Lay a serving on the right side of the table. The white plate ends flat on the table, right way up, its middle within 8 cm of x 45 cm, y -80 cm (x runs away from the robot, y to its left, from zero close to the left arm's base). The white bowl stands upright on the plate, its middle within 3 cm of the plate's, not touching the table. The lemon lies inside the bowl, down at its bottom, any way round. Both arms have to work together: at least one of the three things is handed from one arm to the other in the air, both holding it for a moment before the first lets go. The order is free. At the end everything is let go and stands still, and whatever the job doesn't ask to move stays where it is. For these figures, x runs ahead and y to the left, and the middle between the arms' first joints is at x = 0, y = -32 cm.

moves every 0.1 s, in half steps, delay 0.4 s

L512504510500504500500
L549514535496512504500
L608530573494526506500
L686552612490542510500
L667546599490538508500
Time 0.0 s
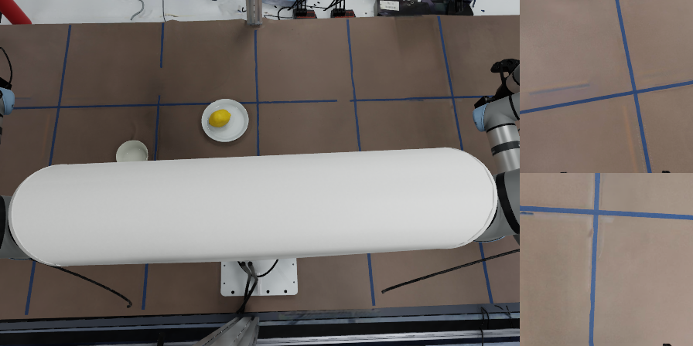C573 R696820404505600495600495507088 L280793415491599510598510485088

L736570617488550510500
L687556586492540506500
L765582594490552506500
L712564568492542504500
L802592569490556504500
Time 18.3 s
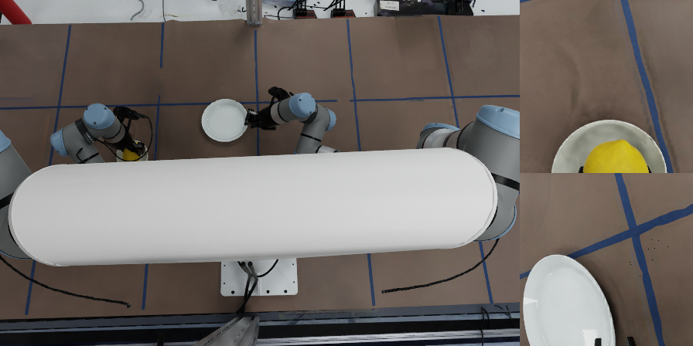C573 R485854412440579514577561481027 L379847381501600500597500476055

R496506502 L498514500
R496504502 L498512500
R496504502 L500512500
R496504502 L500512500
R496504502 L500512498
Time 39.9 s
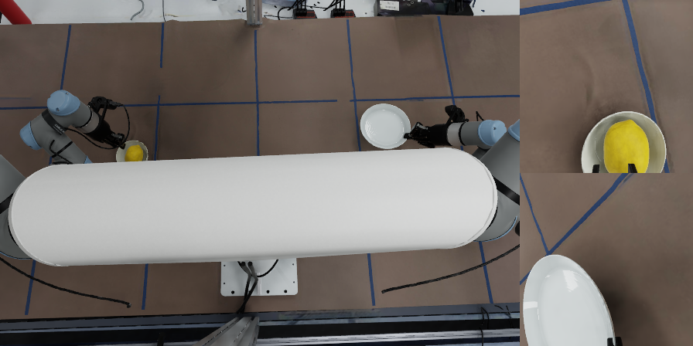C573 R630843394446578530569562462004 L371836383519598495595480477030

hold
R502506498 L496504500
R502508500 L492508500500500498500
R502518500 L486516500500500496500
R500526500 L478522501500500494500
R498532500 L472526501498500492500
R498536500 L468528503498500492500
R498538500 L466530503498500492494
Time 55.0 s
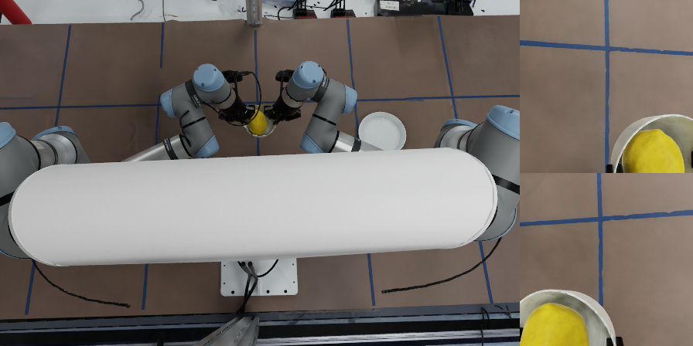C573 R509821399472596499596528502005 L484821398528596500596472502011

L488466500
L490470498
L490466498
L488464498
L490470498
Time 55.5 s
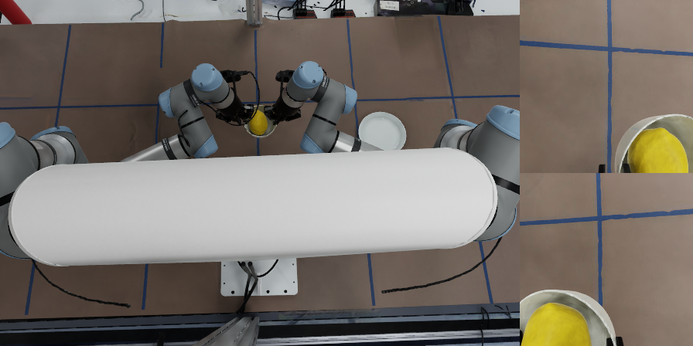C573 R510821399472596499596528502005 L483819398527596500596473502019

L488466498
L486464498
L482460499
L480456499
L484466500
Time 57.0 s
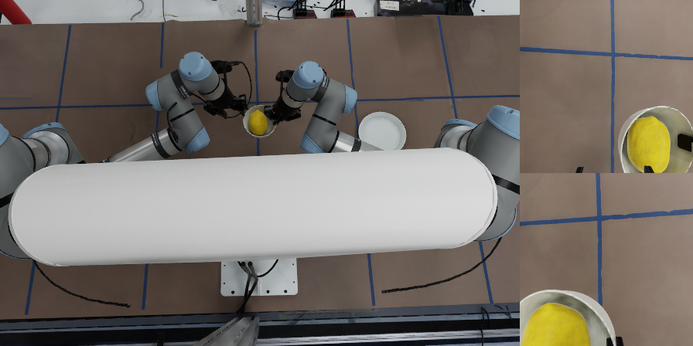C573 R510821399472596499596528502005 L477806398527596500596473502060

hold
hold
R516506508
R563526526502496496495
R634552554502490494495
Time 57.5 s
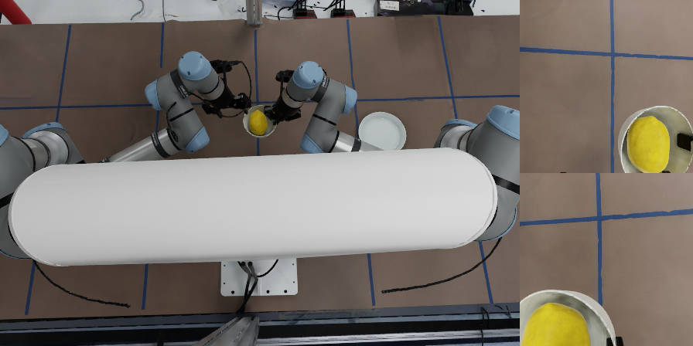C573 R510821399472596499596528502005 L477806398527596500596473502088

R721578579502482492495
R698570570500484494495
R764580576500480494495
R704558554498486496495
R772566552498482496495
R713548535498488498495
R781552527498484498495
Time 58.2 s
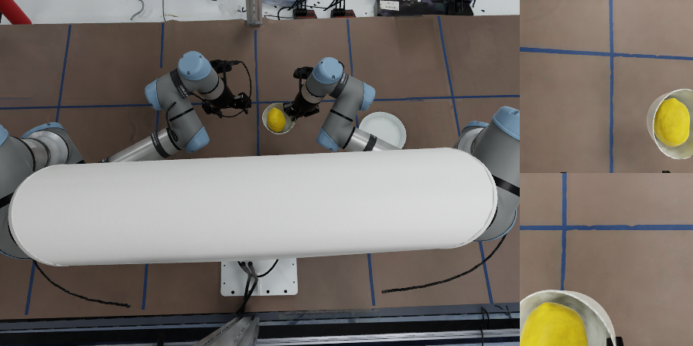C573 R529829407475597498596525508005 L477805398528596500596472502088

R719538515500488500495
R776540502500484502495
R712528495500488502495
R755528478498486504495
R769524460498486506495
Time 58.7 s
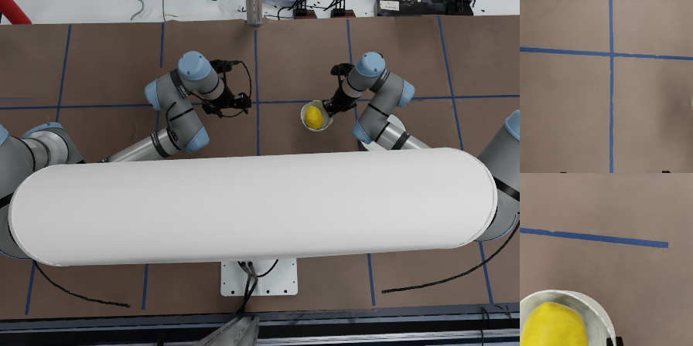C573 R565838414476597495596524516005 L477805398528596500596472502088

R717518461498488504495
R705512452500490506495
R657508457500492504495
R609504467500496504495
R569504478
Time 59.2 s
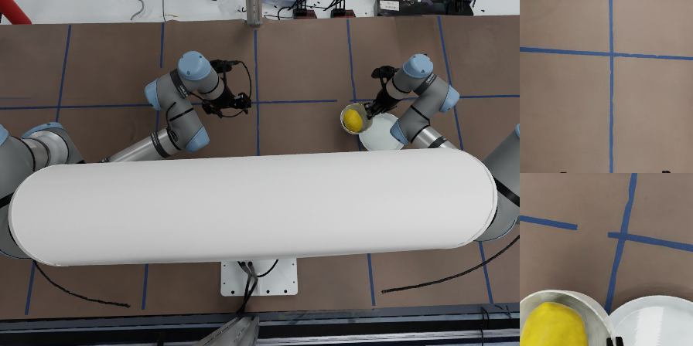C573 R602842413475597493594525523005 L477805398528596500596472502088

R538502489
R520502493
R512500498
R508500498
R506500500
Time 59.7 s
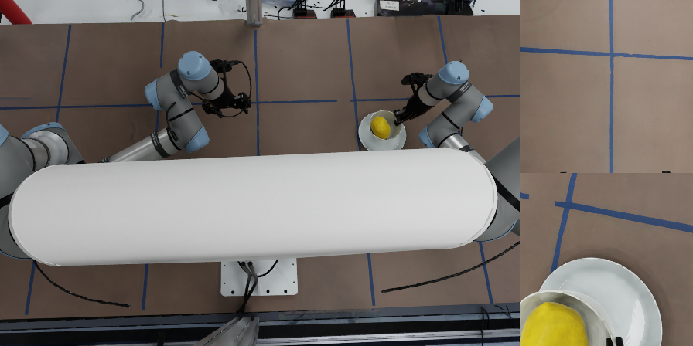C573 R624844407474596492592528526005 L477805398528596500596472502088

R504502500
hold
hold
hold
R502506500
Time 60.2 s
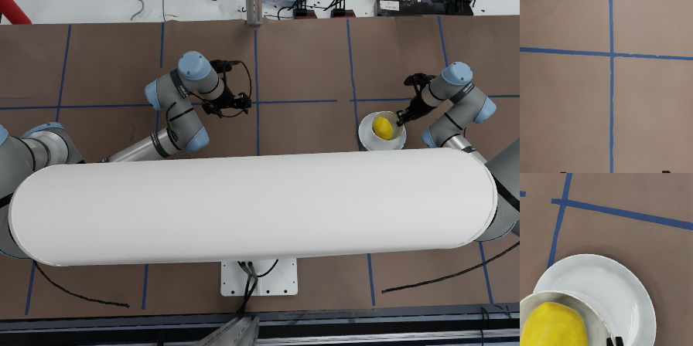C573 R625844407473596492592528526005 L477805398528596500596472502088

R502510500
R502520500
R500530500
R500538500
R498540500
R498540500
R498540500
R498536500
R498534500
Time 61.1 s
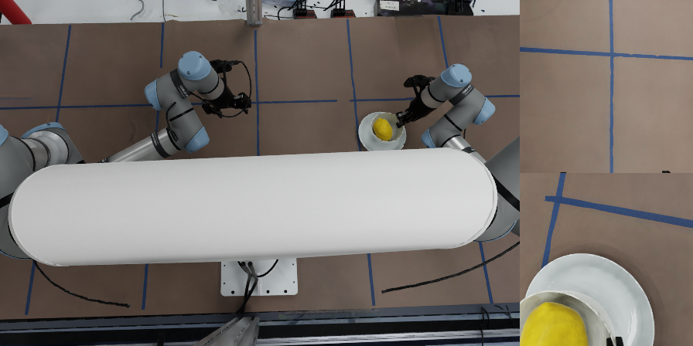C573 R626847407473596492592528526005 L477805398528596500596472502088

R498526500
R498522500
R500514502500498500514
R502508502500498500508
R504504502500500500514
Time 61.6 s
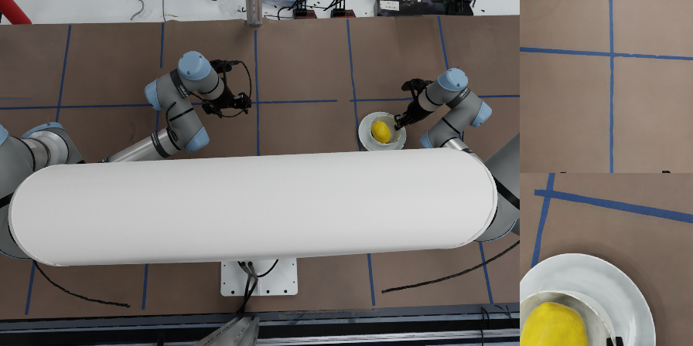C573 R626853407473596492592528526005 L477805398528596500596472502088

R506502502500500500514
R506496502500500500505
R506492504500500500506
R510480504
R510472504
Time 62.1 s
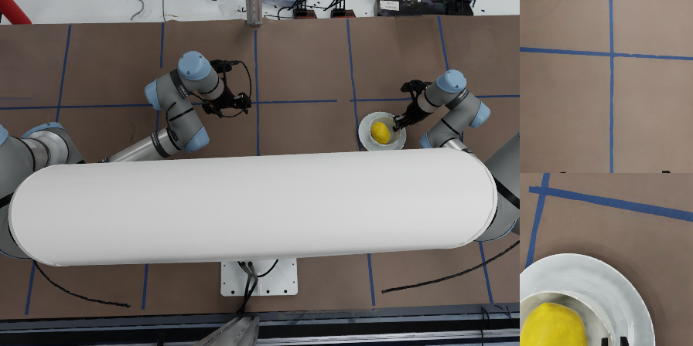C573 R626855407473596492592528526014 L477805398528596500596472502088

R512464504
R514460504
R514458504
R516456504
R516456504
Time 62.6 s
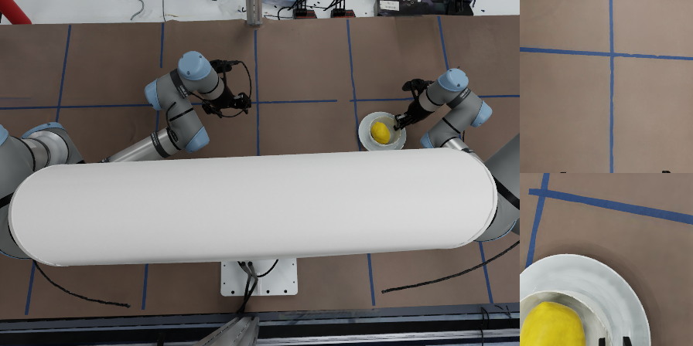C573 R627853407473596492592528526020 L477805398528596500596472502088

R518456503
R518456505
R518456505
R518456505500500500540
R518458505500500500540
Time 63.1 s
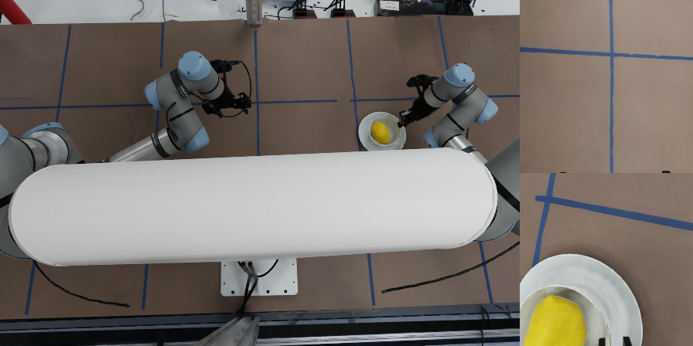C573 R629847408473596492592528526020 L477805398528596500596472502088

R514468504500500500540
R510478502500500500540
R506486500500500500540
R504492500500500500540
R502496500500500500528
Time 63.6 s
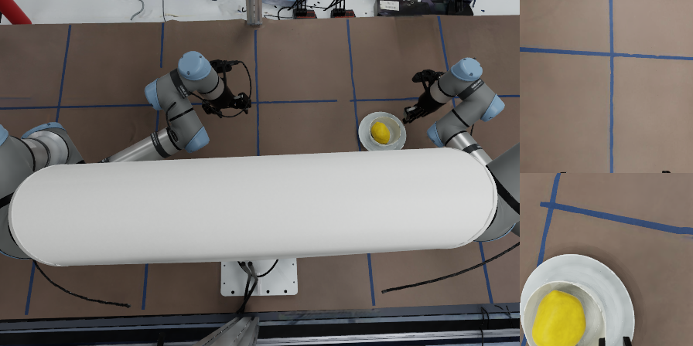C573 R632841409473596492592528526027 L477805398528596500596472502088

R500498500500500500528
R500500500500500500517
hold
hold
hold
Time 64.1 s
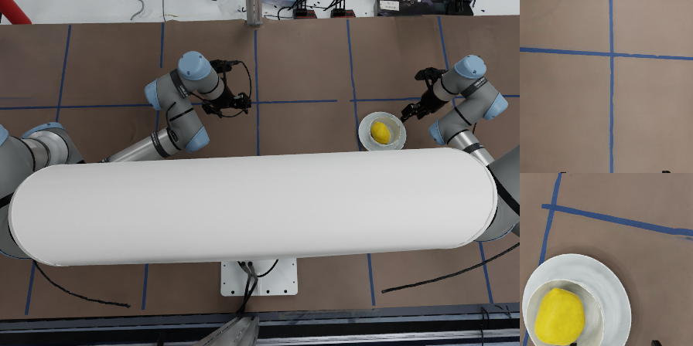C573 R633838409473596492592528526078 L477805398528596500596472502088

hold
hold
hold
hold
hold
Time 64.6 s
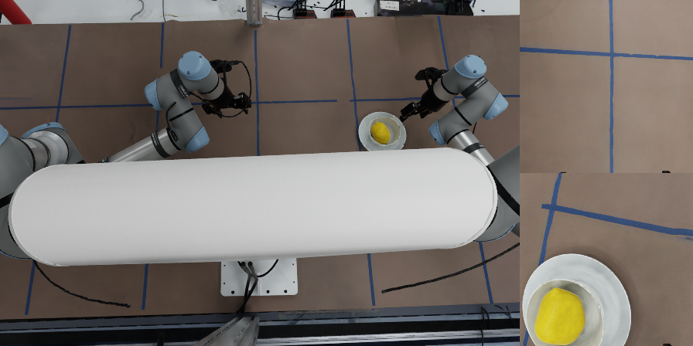C573 R633838409473596492592528526088 L477805398528596500596472502088

hold
hold
hold
hold
hold
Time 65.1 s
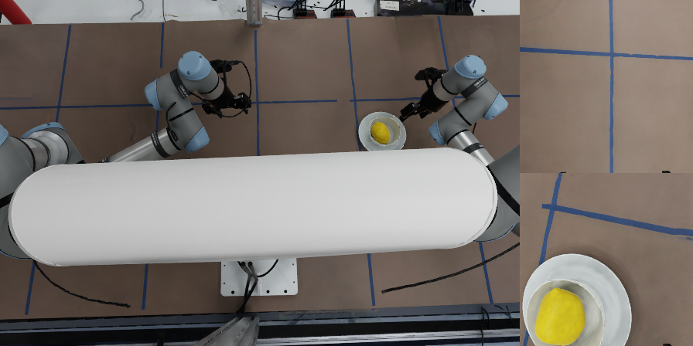C573 R633838409473596492592528526088 L477805398528596500596472502088

done
